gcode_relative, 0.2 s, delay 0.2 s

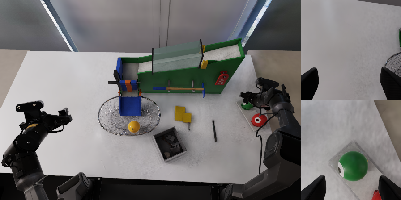R 417 -449 103, 41 -15 -90, -34 -94 1, 67. L 243 391 266, 75 17 -64, 22 -97 0, 81. Camera 3 0 875, 46 5 -89, 6 -100 -2

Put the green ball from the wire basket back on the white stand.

T1 G91 G1 X0.3 Y0.1 Z-0.3 A0.0 B0.0 C0.0 S66.6
